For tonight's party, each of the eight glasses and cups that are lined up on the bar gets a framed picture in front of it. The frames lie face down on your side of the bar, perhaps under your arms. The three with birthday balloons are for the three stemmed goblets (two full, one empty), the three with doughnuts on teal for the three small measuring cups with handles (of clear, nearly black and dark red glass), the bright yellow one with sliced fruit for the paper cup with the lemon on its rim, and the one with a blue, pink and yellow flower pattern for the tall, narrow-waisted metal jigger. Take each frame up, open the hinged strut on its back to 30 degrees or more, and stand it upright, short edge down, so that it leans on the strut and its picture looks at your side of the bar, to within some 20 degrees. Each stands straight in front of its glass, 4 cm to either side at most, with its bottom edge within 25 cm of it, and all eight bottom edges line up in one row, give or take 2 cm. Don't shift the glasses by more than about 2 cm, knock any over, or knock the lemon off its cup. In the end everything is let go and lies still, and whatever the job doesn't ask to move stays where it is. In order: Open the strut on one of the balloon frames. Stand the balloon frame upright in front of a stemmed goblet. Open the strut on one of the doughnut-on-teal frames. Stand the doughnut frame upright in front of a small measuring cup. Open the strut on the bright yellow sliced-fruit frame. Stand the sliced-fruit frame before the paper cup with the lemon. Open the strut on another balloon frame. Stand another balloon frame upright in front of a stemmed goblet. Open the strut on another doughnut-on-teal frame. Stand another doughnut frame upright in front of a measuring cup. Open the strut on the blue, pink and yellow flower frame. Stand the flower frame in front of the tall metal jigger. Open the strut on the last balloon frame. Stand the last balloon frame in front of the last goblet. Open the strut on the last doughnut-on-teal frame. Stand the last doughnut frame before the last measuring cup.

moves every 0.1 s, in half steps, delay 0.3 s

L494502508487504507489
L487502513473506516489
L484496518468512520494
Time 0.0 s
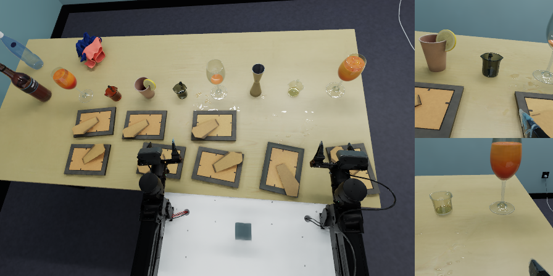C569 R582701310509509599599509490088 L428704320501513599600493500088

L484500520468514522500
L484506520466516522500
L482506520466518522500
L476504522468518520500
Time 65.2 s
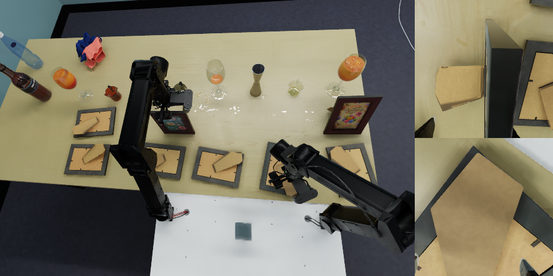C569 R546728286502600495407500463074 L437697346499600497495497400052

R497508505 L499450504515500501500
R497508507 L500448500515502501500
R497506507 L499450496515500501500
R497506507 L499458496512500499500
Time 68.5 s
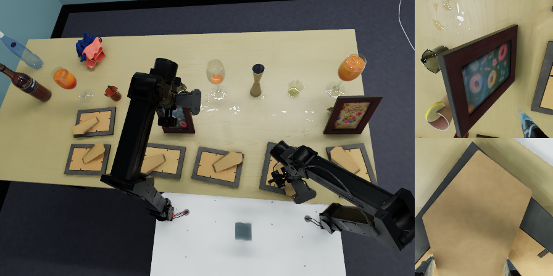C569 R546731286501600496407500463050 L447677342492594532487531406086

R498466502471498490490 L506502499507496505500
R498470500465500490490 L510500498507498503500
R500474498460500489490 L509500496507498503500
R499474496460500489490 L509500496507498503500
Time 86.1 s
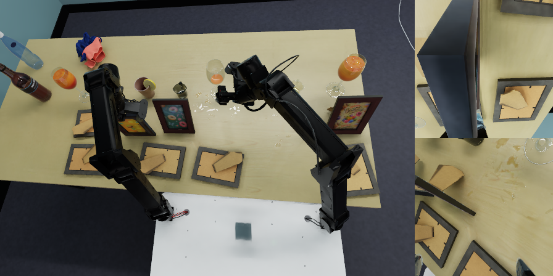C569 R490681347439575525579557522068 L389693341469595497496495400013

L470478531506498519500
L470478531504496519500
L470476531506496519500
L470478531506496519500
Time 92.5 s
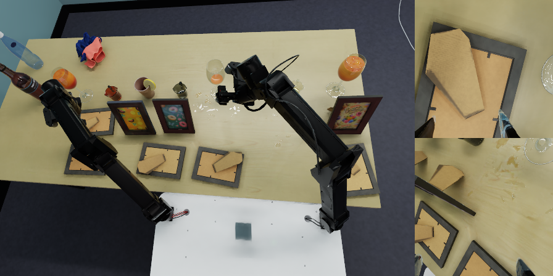C569 R490681347439575525579557522068 L332711354466593514471475593052

L453480482506470517500
L457476483503478520500
L462474484500484518500
L462470484498488519500
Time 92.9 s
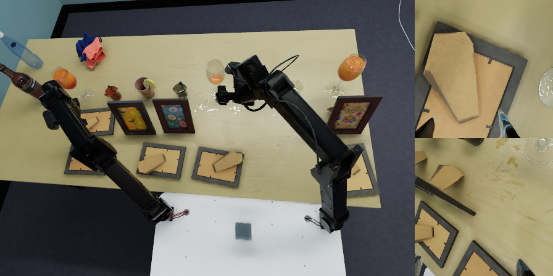C569 R490681347439575525579557522068 L330713354465593515461471587052

L464466486499490521500
L465470483496490519500
L463468484498490519500
L468470485498490517500
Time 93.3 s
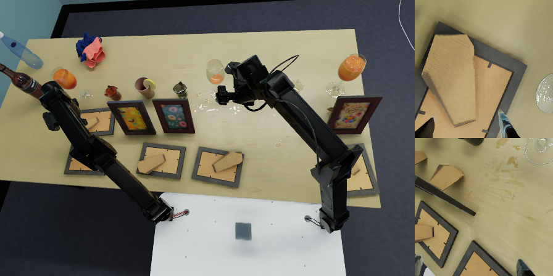C569 R490681347439575525579557522068 L330714354465593515457470585052

L478482486497492513500
L488486492498496509500
L495492497
L498496498
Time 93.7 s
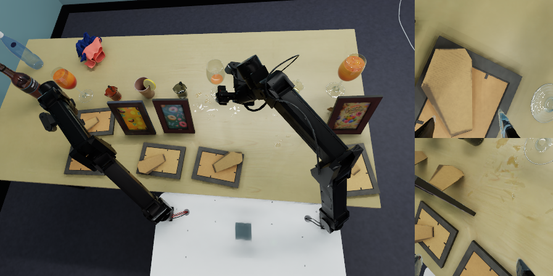C569 R490681347439575525579557522068 L326711352460591513456468584052

hold
hold
hold
L502526498495500495530
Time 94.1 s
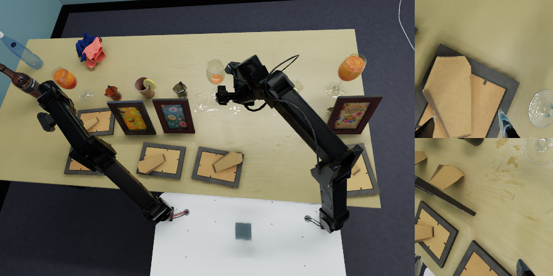C569 R490681347439575525579557522068 L325710352457590512456468584052

L501552494490500490530
L501548494490500490517
L504554489489500488500
L502548491491500488500
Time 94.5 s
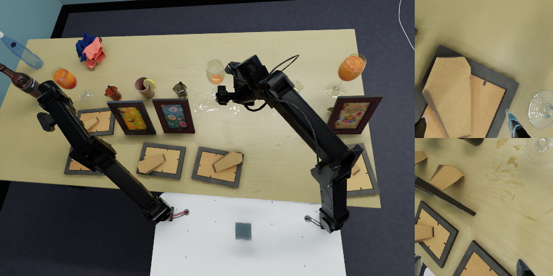C569 R490681347439575525579557522068 L325711352457590512456468584072

L500552492491500488500
L505542493491500490500
L505534495494502491500
L505530497496502493500
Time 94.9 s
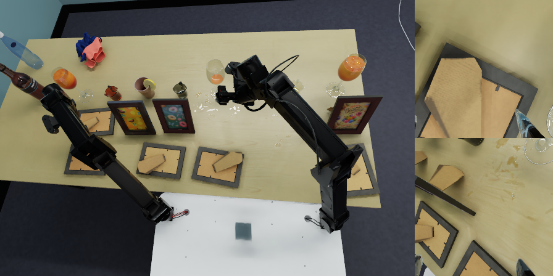C569 R490681347439575525579557522068 L325719351462592506454475585082

L505532497494502493500
L503532497496502493500
L503532497496502493500
L503530497496502493500
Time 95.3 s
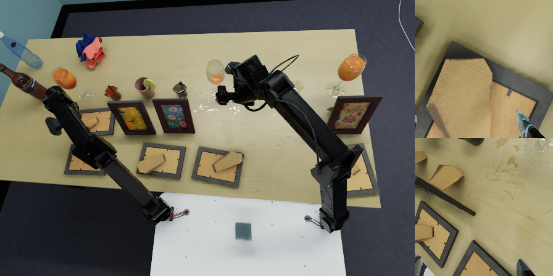C569 R490681347439575525579557522068 L325723350465593503453479586082

L503532497496500493500
L503526497496500493500
L505518497497500495500
L505514495
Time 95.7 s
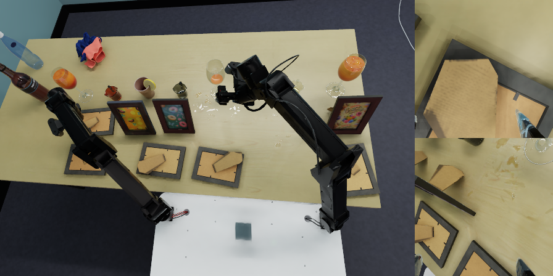C569 R490681347439575525579557522068 L325727350466594502453481586082

L505514495
L505512497
L503510497
L503508497
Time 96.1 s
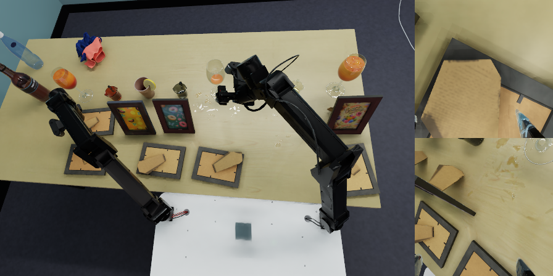C569 R490681347439575525579557522068 L325728350467594501453483586082

L502506498
L502504500
L502504500
L502504500
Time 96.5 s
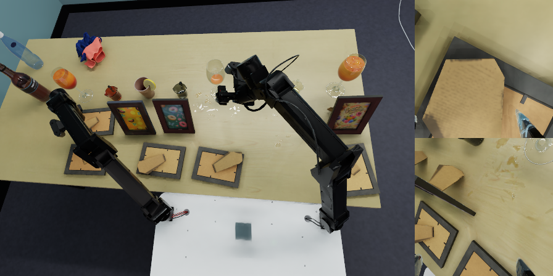C569 R490681347439575525579557522068 L325729350468595501452483586082

L502504500
L502504500
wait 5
L500498498494502508500
L497492497486504518500
L495494495478504521500
L492494494476504522500
